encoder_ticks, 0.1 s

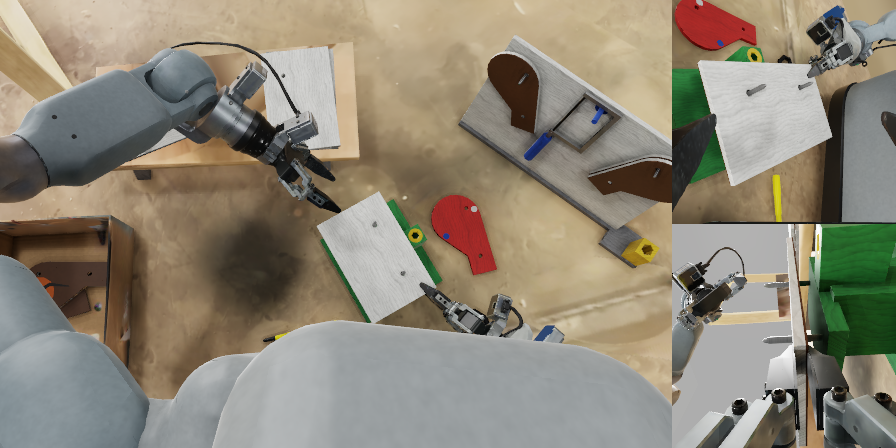R joints -78 54 -16 60 94 -11 -69, 217 -104 133, 56 83 0, 0 0 -100, 8. L joints 7 -42 63 -76 -64 27 62, 340 64 245, -34 -79 -51, -68 -16 71, 100. Camera 103 41 1190, 20 2 -98, 11 -99 0
1162,2666,1866,2728,3116,1927,1266,8,2122,1573,2768,1184,1322,2356,2757,100

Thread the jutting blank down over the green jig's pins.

1181,2689,1858,2676,3106,1925,1244,0,2122,1573,2768,1184,1322,2356,2757,101
